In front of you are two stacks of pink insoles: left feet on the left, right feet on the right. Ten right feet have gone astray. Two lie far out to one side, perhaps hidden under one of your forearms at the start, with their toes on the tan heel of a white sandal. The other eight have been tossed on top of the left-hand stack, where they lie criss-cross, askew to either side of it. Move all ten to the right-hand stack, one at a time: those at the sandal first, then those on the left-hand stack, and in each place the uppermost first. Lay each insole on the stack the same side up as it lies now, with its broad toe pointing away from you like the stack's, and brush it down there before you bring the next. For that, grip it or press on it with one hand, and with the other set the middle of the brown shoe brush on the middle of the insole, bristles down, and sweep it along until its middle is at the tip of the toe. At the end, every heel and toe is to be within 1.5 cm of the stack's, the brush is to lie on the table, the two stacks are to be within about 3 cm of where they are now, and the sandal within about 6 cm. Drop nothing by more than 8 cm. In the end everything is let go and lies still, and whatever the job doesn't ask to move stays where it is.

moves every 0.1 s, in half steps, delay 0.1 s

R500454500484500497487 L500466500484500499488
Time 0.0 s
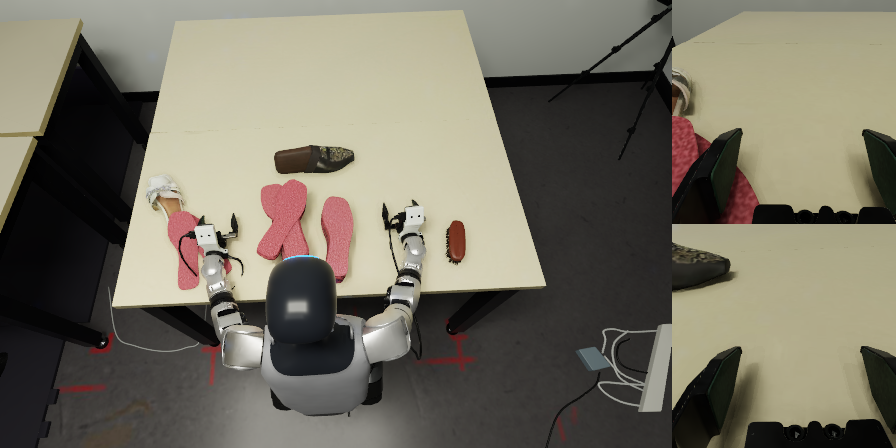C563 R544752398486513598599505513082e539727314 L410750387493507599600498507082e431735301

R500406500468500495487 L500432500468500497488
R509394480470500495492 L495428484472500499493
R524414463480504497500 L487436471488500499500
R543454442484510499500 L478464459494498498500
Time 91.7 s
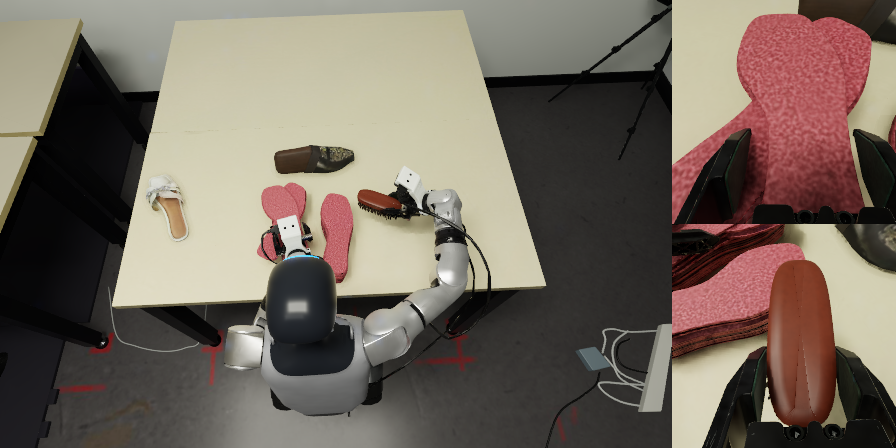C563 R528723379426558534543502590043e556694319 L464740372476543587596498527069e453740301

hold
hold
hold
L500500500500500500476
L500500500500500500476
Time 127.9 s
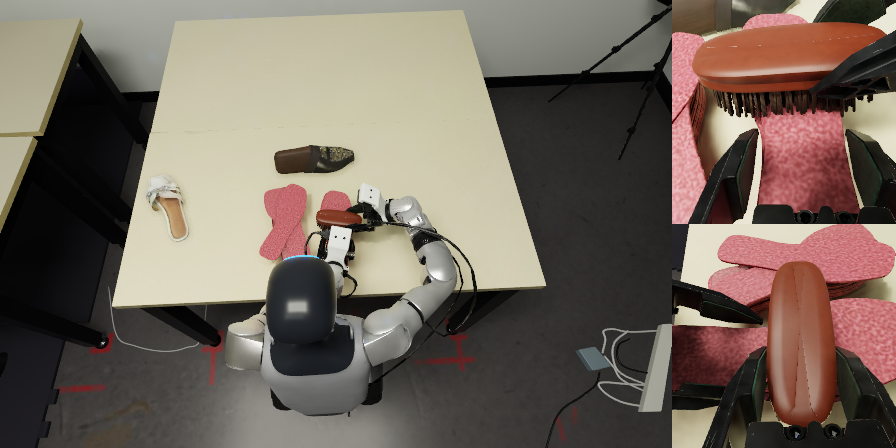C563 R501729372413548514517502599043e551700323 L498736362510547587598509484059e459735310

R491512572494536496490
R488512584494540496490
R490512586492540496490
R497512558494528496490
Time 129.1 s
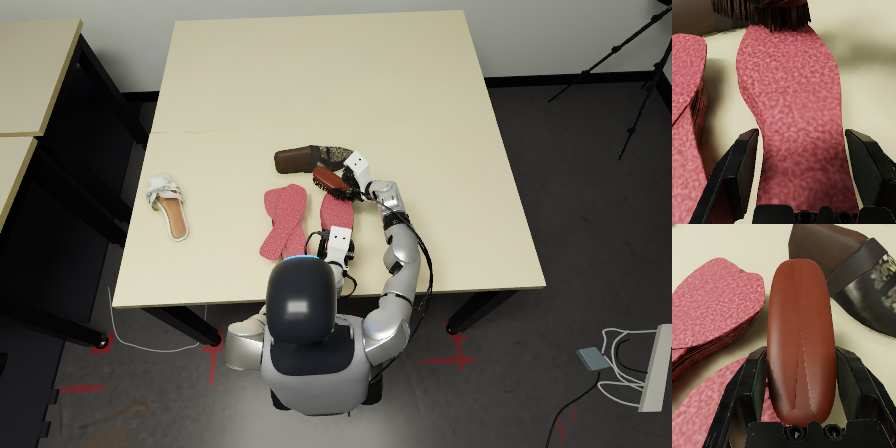C563 R497729400429550549561508579043e534699333 L498736362510547588598510483058e459735310

R500456494
R499462488502492500490
R509476484502490500490 L500500500
R515480483502490500490 L500498500
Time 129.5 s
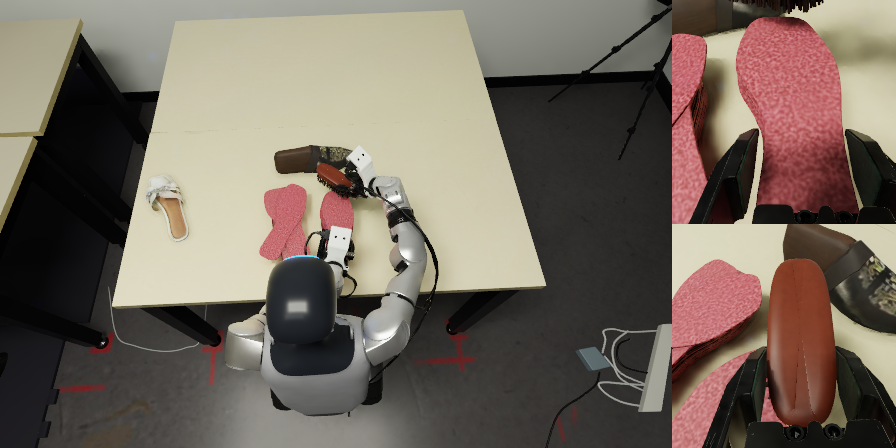C563 R500724399431552549561508579043e537696332 L498736362510547588598510484058e459735310

R511488482502490500490
R509490484502492500490
R505492488502492500490
R504488490502492500490
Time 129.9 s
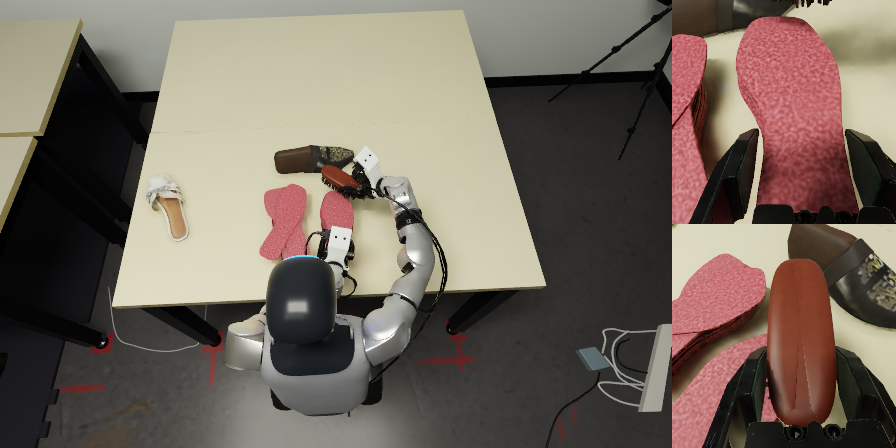C563 R503723396429552547559508581043e541695331 L498736362510547588598510483058e459735310

R504490490502492500490
R510492490502494498490
R504494492
R498496496
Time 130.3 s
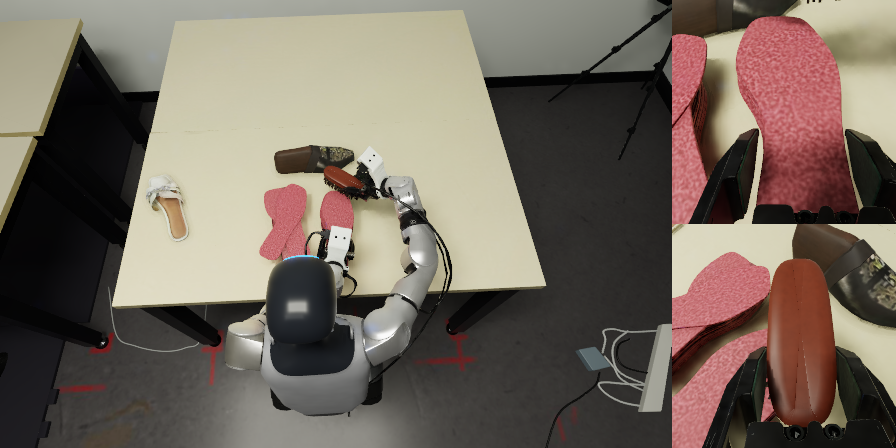C563 R505721395427552545557508582043e542695330 L498736362510547588598510483058e459735310

R494498498
R496500500
R496498500
R496498500
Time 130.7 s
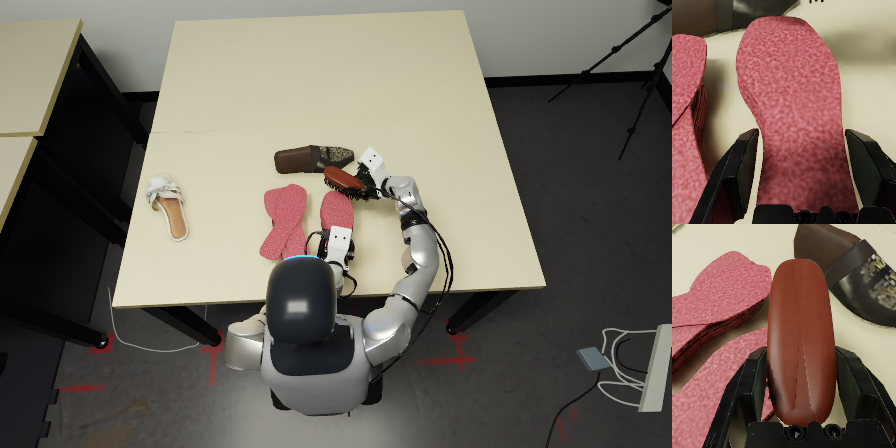C563 R505721395427552545556508582043e542695330 L498736362510547588598510483058e459735310

R496500500
R496498500
R496496500
hold
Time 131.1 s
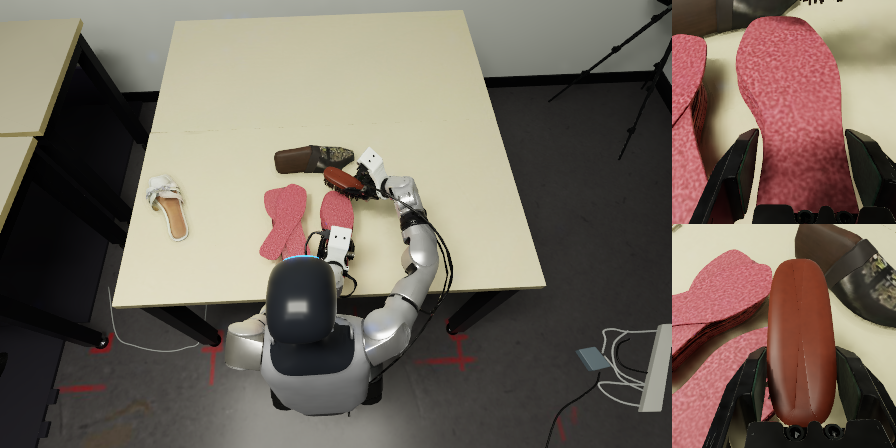C563 R505721395427552544555507583043e542695330 L498736362510547588598510483058e459735310

hold
hold
hold
L500498500500500500514
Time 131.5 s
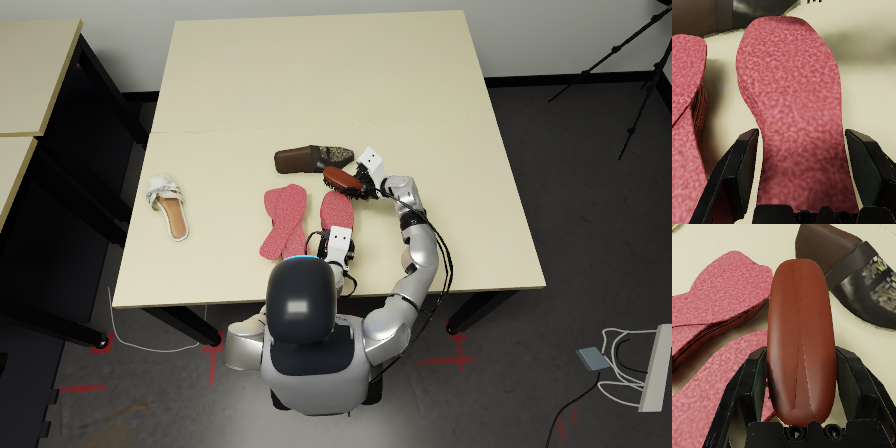C563 R505721395427552544555507583043e542694330 L498736362510547588598510483058e459735310

L500498500500500500512
L500498500502500500509
hold
hold
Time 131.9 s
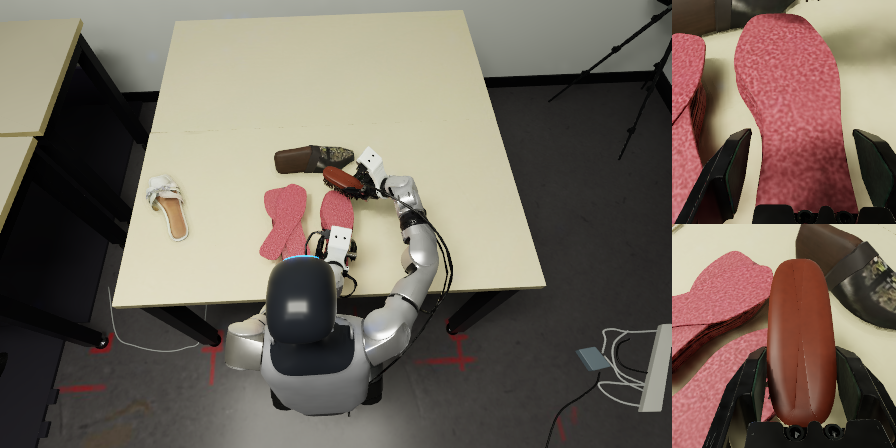C563 R505721394427552544555507583043e542694330 L498736362510548587598510483069e459735310

hold
R527500483500496498490 L498482508
R551498468500492494490 L497464516502502500500
R558500463500492494490 L497460518
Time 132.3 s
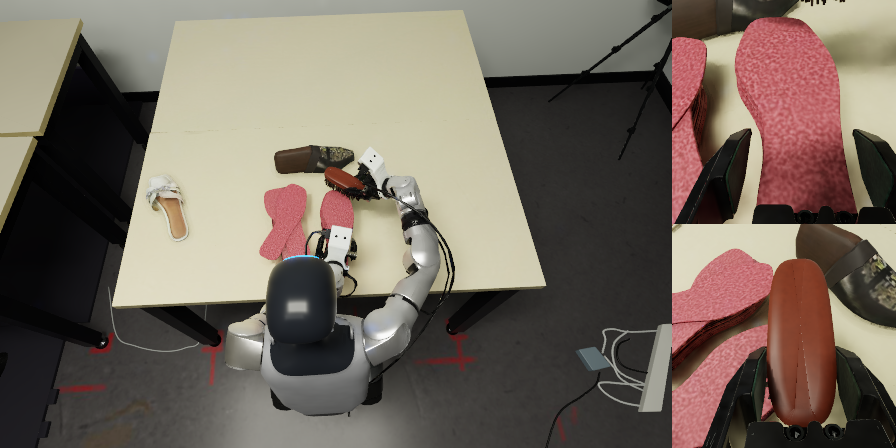C563 R508721393427553544555506583043e544694329 L498734363510546588598510483069e459735311

R550502460500488494490 L469478521500510498500
R552504458500488494490 L443494525504516496500
R558502461500490494490 L431494527508520492500e418508498
R558502459500490494490 L437494519504522490500e416502490
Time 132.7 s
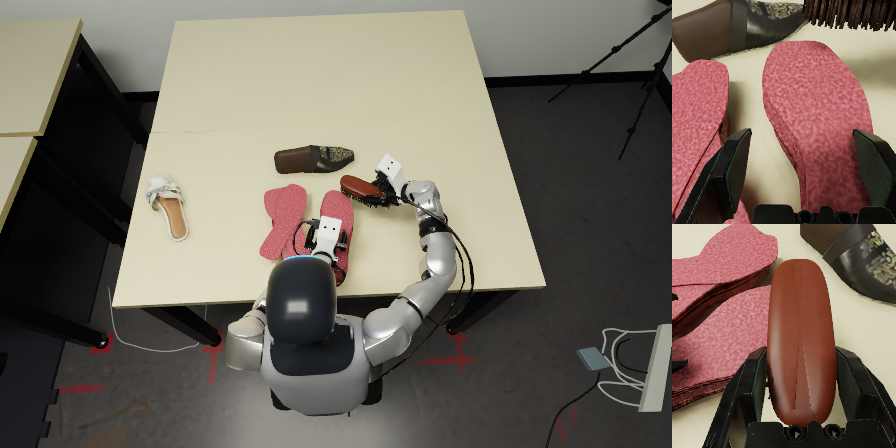C563 R519720386427556540550503587043e552692323 L490730368517544588597511476069e451733313

R560502459500488494490 L429494517502520492500
R560502461500488494490 L425494517502516494500
R537502476500494498490 L433504511498518490500
R521504489 L431512511496516490500
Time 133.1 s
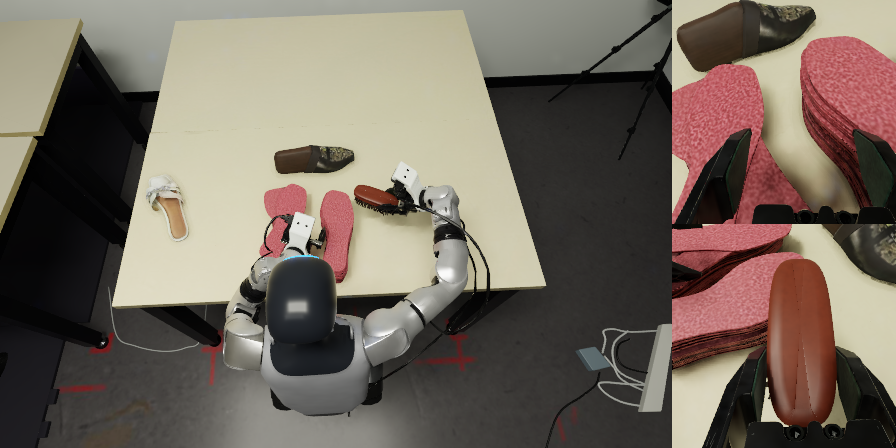C563 R527720380426558535544501590043e556691320 L479731370527543586594509467069e437732311

R508506496 L427514515496510494500
R504504496 L431512515496508494500
R504504498 L437514515496506496500
R504502498 L439514513498504496500
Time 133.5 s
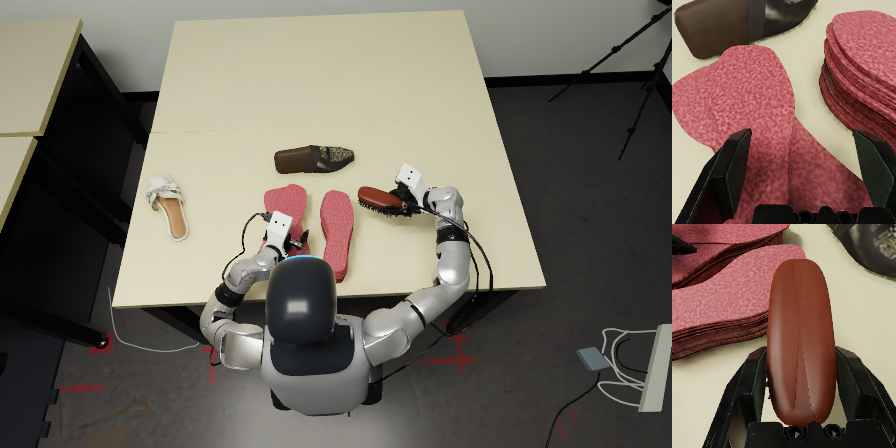C563 R529720379427559535544501590043e556691319 L467736371536546581590504457069e424728304

L449510514500502496500
L457506512
L471508511
L480510509
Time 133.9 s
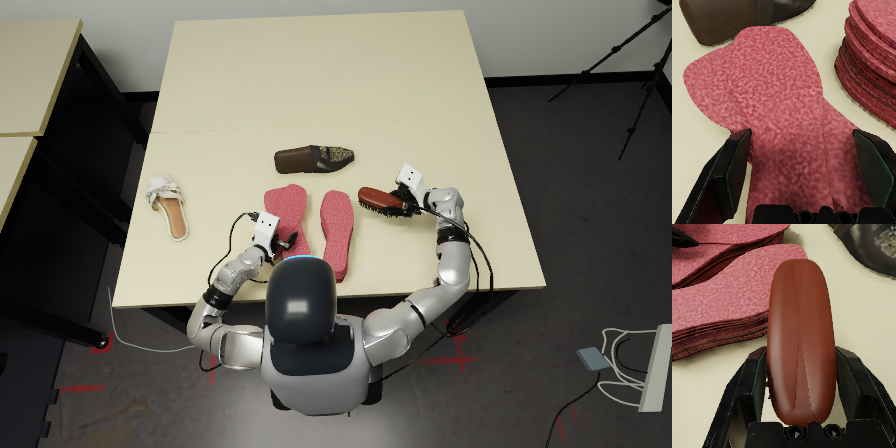C563 R529720379426558535544502590043e556692319 L462739372539547579589502455069e420726301

L484512507
L488510505
L490508506
L490510506
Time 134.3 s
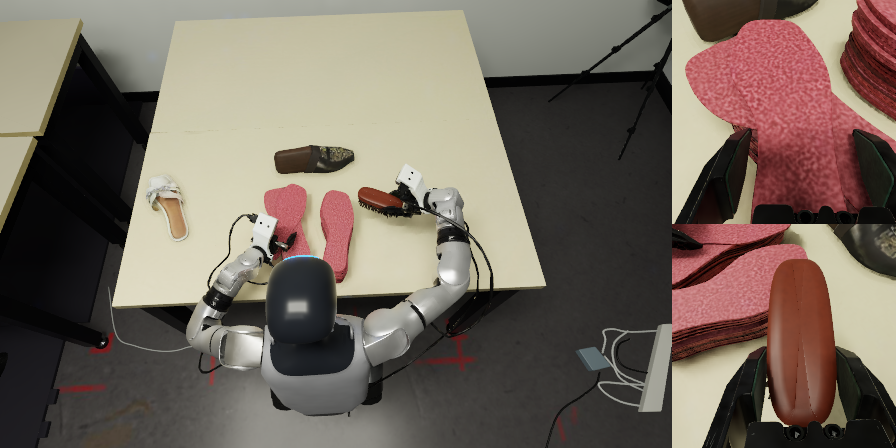C563 R529720379426558535544502590043e556692319 L461741372539546580589502455069e419727299

L490514504
L488514503
L488510503
L488508501
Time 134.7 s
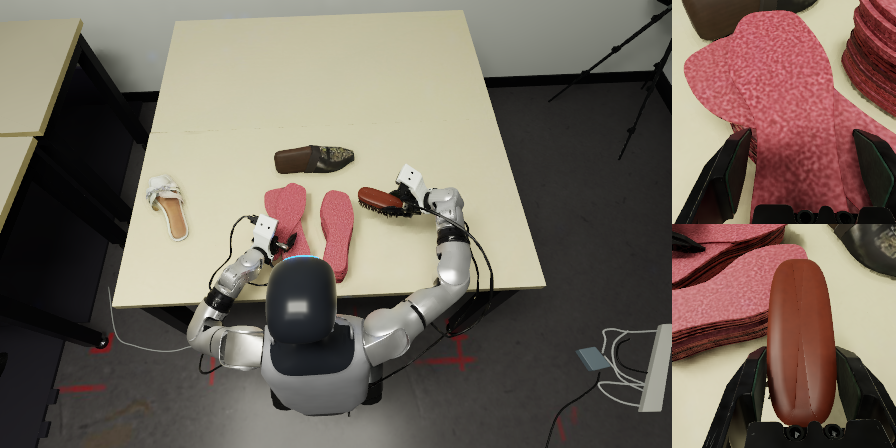C563 R529720379426558535544502590043e556692319 L461742372539545580589502455069e420727299

L488506501
L488506501
L488506501
L488506501
L490504502
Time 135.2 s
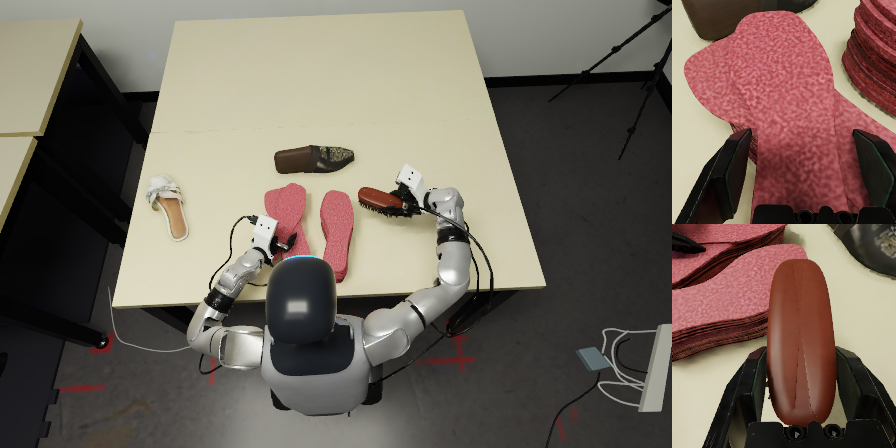C563 R529720379426558535544502590043e556692319 L461743373539545580589502455069e420727299

L490504500
L492504500
L494504500
L496504500
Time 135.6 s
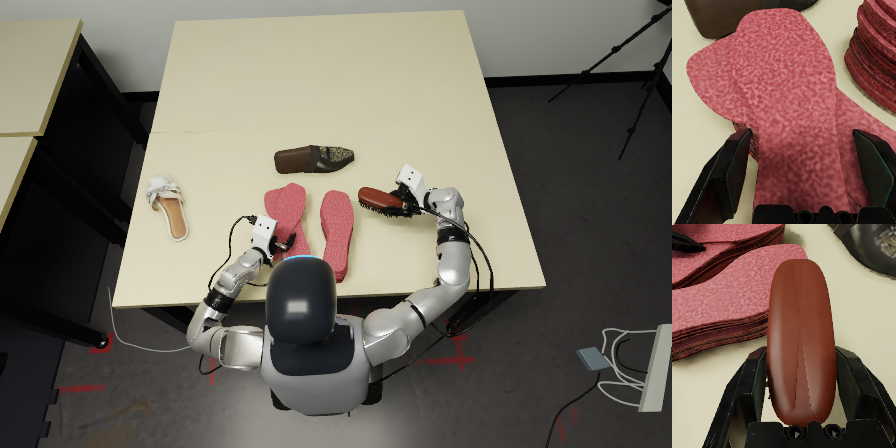C563 R529720379426558535544502590043e556692319 L460743373539545580590502456069e420727298

hold
hold
hold
L498500500498500502476
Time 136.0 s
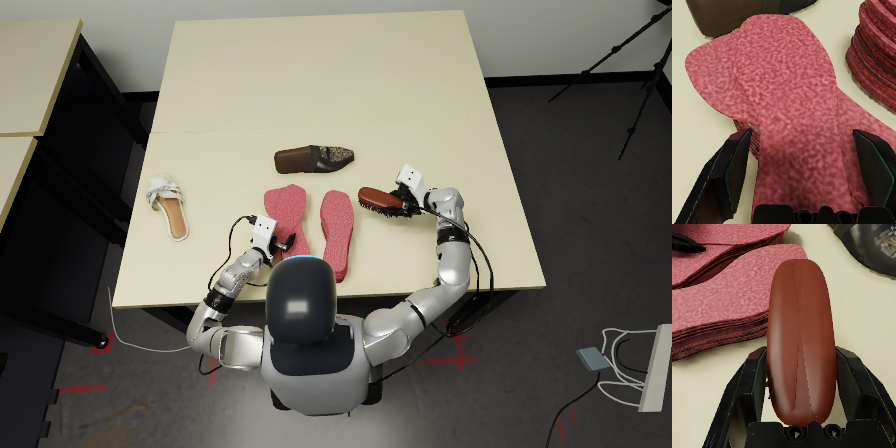C563 R529720379426558535544502590043e556692319 L460743373539545580590502456069e420727298

L500500500498500502476
L498500500498500502485
L500500500500500500486
L500500500500500500486
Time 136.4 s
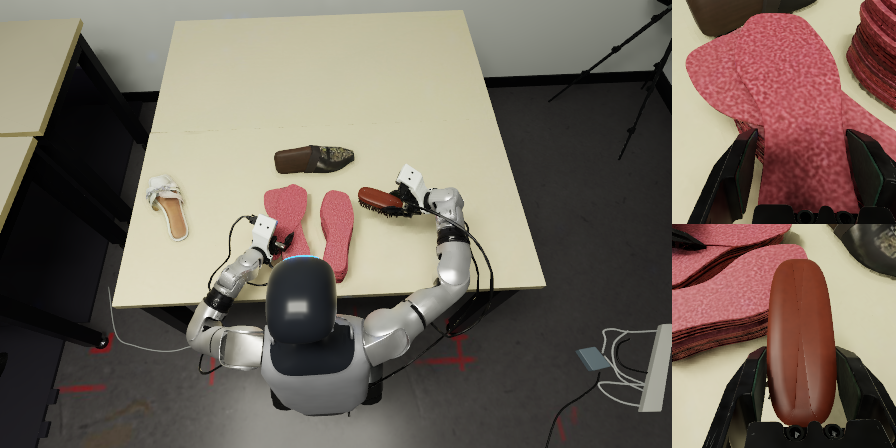C563 R529720379426558535544502590043e556692319 L460743373538546580590502456059e419727299

L502500500500500500486
L502470500
L502440500
L504434498
L538434498508502492490
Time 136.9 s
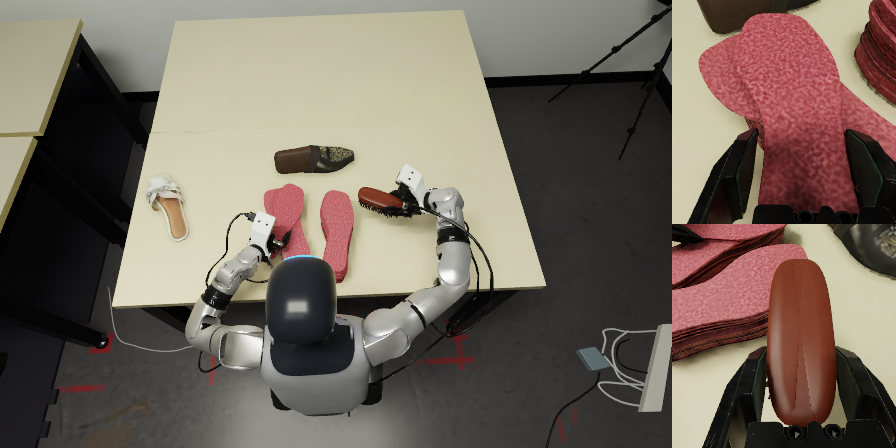C563 R529720379426558535544502590043e556692319 L458740373535549580590504458059e420726301

L562444495512498493490
L578444493514498493490
R478502495502490502490 L583458488512496497490
R458502488502482504490 L589474482508494498490
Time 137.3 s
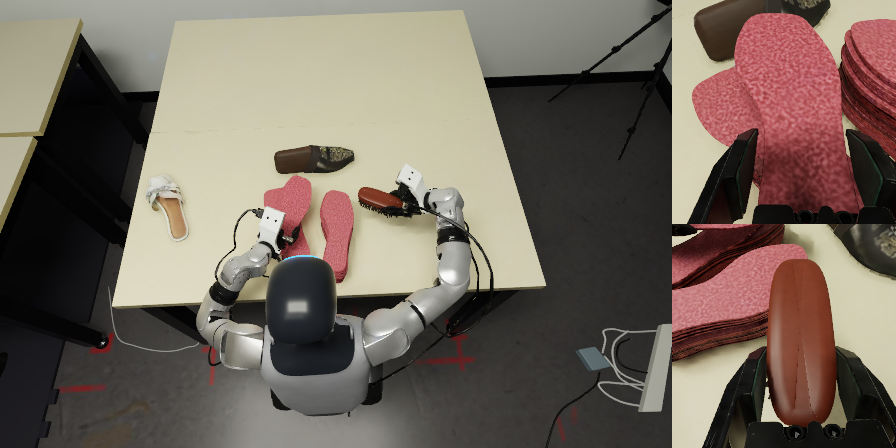C563 R529720379426558535544502590043e556692319 L466732372533545583592505461059e425728306

R447504486502476506490 L587482480508494498490
R441500483502474508490 L585488478506490500490
R439496485502474508490 L585492478504486500490
R443492485502476506490 L589494478502486500490
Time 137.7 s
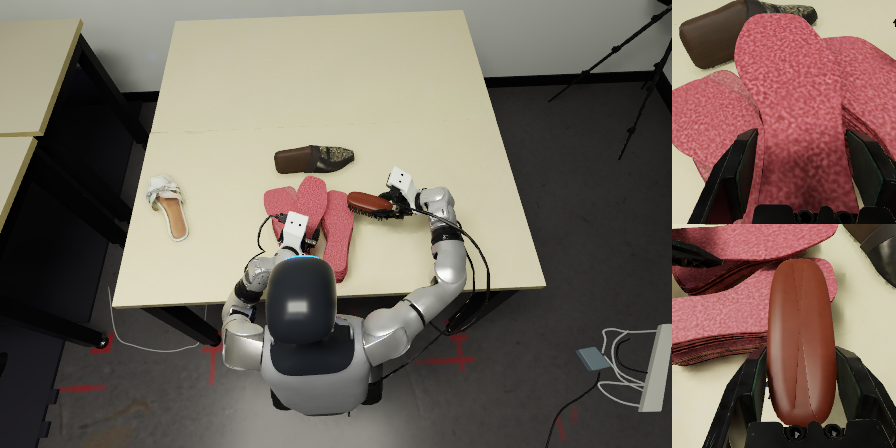C563 R521721377421555526533503595043e555693320 L479730369526543587595506468059e439732311

R443494485502476506490 L577502477498484502490
R449500486502478506490 L569504477496484504490
R452504488502478506490 L563502477496486502490
R470502493502486502490e487504511 L543496486500492500490e548498494
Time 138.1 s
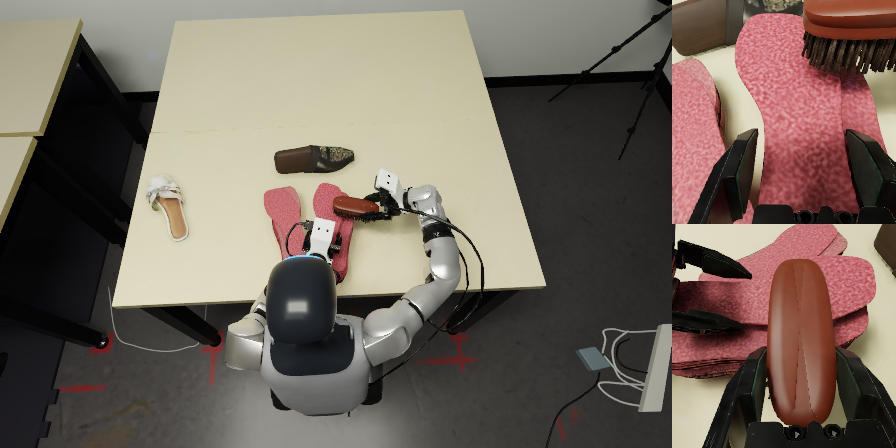C563 R512721374415551515520504598043e553694322 L492732365516547587597508478059e454735311

R486500497502494500490e494500506 L524492493e518496501
R486500497502494500490 L526492491502498498490
R486498497502494500490e494500506 L529492489e514494505
R484500497502494500490 L533490487500502494490
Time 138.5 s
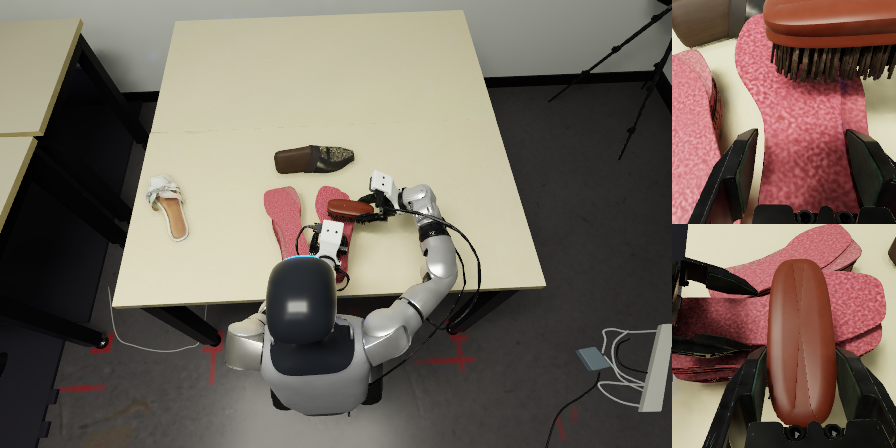C563 R509721374414550511515504599043e552695323 L494733364510548587598510483059e458734311

R482502493 L522492493502500494490
R478504491 L526494491502502492490
R477506487 L522496493502502494490
R480508489 L520496493502502494490
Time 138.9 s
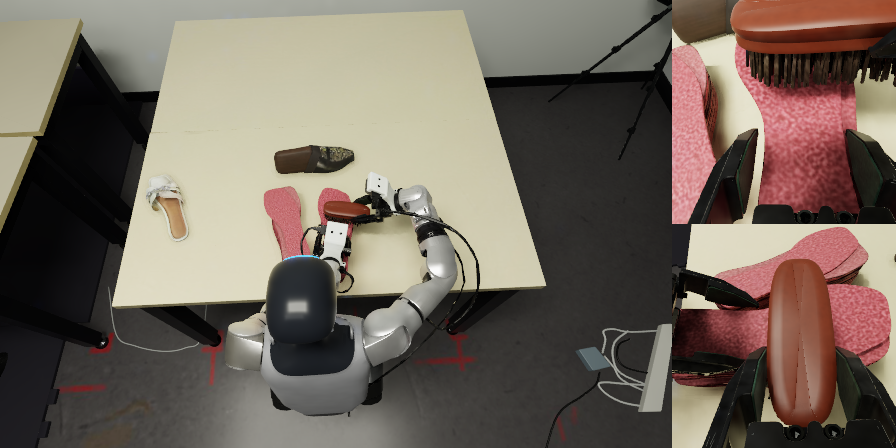C563 R507722373414550510513502599043e552695323 L495734363508549587598511485059e460734311

R480506489 L520496493502502494490
R482506489 L522494493502502492490
R482506489 L522496493500504492490
R486506491 L520496493500504492490
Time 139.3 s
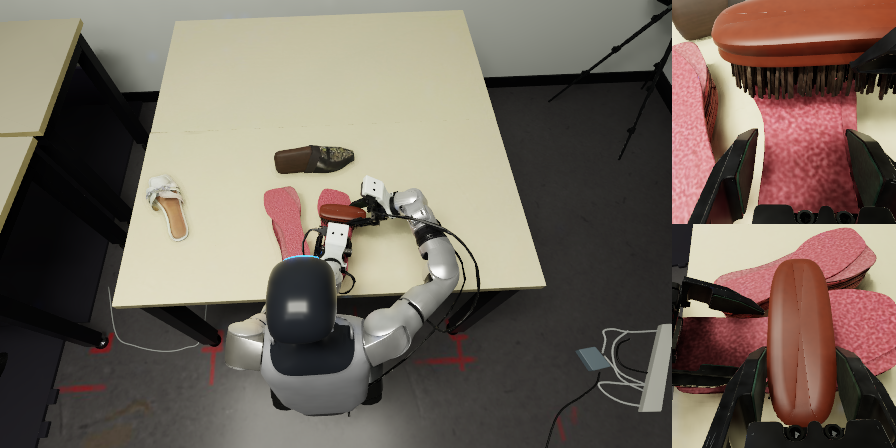C563 R504723371414550510513502599043e553696322 L496734363506549587599511487059e460734310

R490502496 L518494493502504494490
R496500498 L518494493502504494490
L518494493502504494490
L518494495500506494490
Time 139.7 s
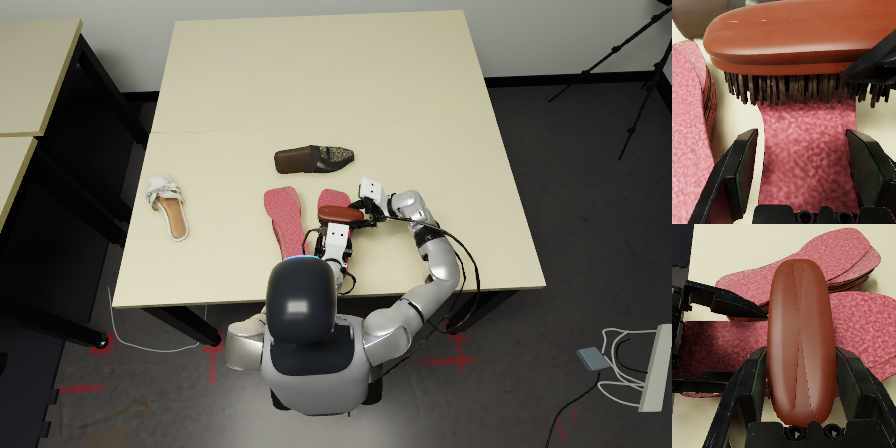C563 R503723370414550510513503599043e553696322 L496735363506548587599510488059e460735310

R496500498 L518492495500506494490
L514494495500504496490
L510494496
L508494498
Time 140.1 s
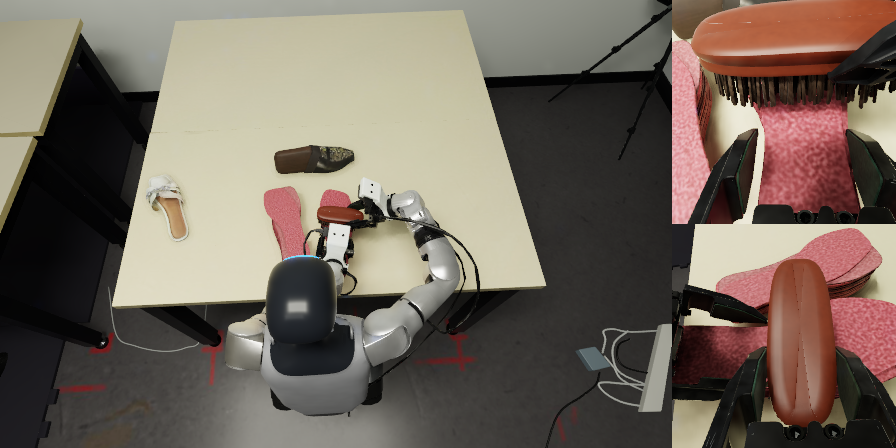C563 R503723370414550510513503599043e553696322 L498734362508549587599509486059e461735310

L504496500
L502496500
hold
hold
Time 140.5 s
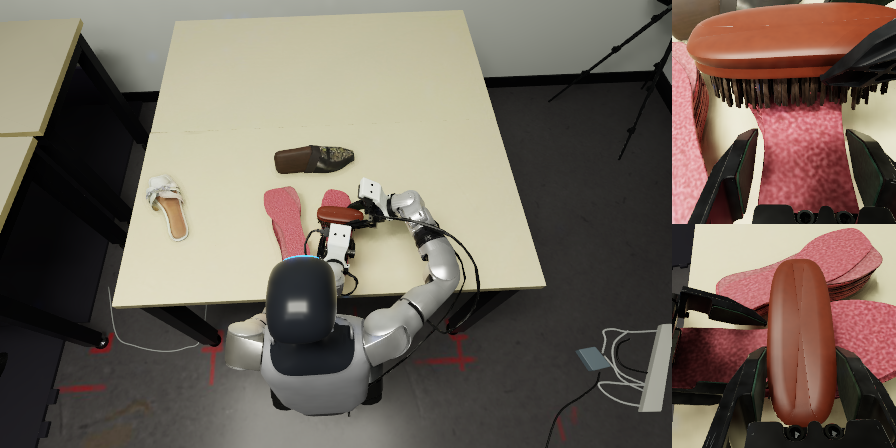C563 R503723370414550510513503599043e553696322 L498734362509548587599508485059e461734310

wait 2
R498510500 L500504500
R498520498 L498506500500504500490
R496526498 L498508500
R498528498 L498510498
R498526500 L500506498
R500524500
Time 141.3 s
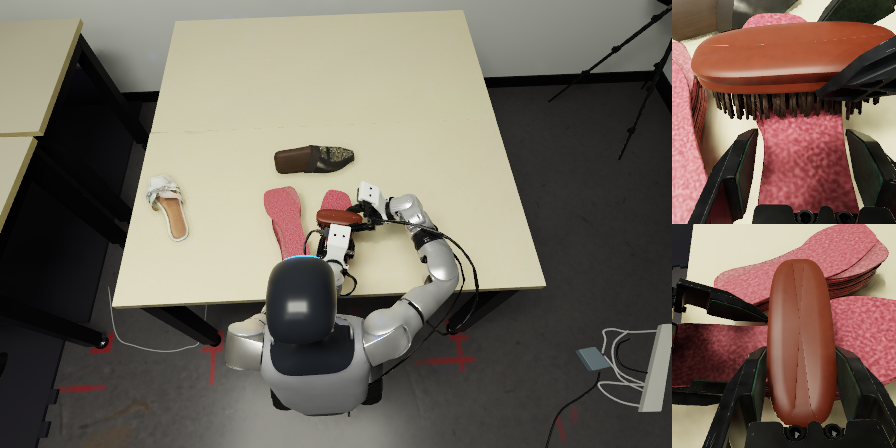C563 R502727370414550510513503599043e553698322 L498735362510548587598508484059e460735310

R497516516500510500490
R497514528496520498490
R492514552494532498490
R491512570492538498490
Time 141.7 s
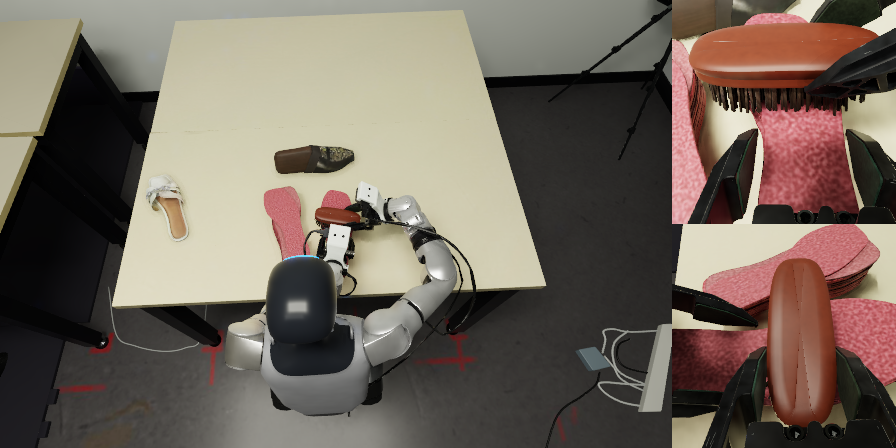C563 R501728372414549515518502598043e551699323 L498735362511548587598508484059e460735310

R490512584492540498490
R494512586492542498490
R499514558494530496490
R501514556494530496490
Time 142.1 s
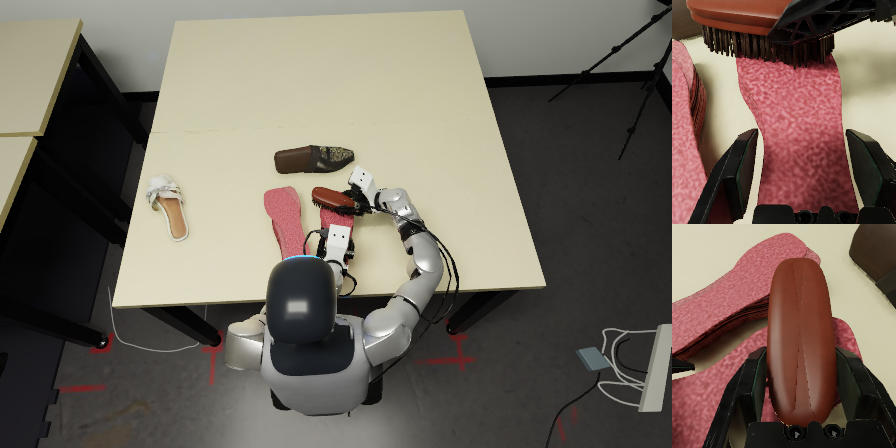C563 R498728386419549532539505592043e544699328 L498735362510548587598508484059e459735310

R497512566494534496490
R497514568494536496490
R501514558494532496490
R507512532496520496490
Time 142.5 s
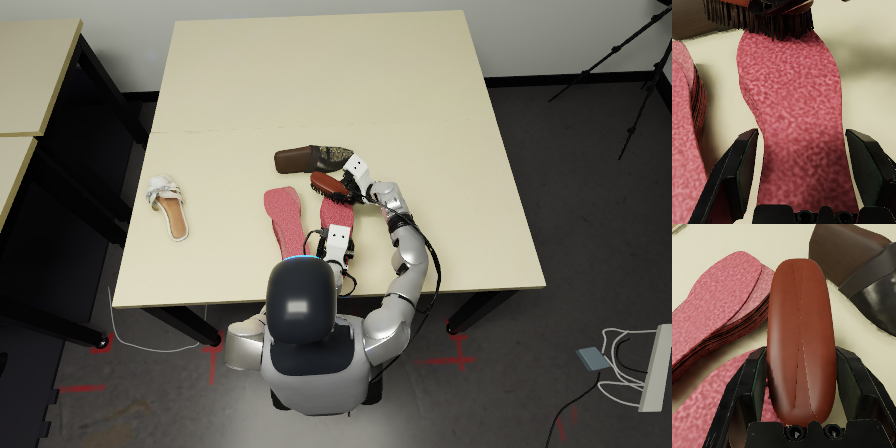C563 R496728397426549546557508582043e537699332 L498735362510548587598508484059e459735310

R507512514496510494490
R508484500498502494490
R508464496
R502458494
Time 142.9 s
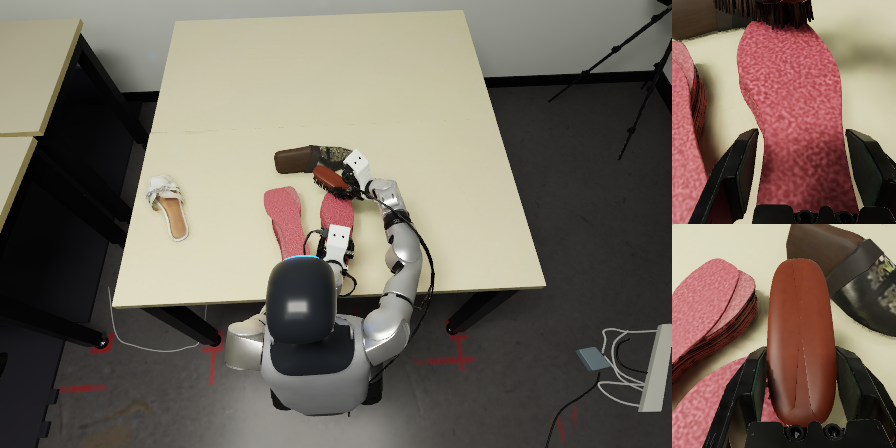C563 R498727399430552550562508578043e535698333 L498735362510548587598508484059e459735310

R503466488500494500490
R513478485502492500490 L500500500
R519482483502490500490
R513488483500490500490 L500498500
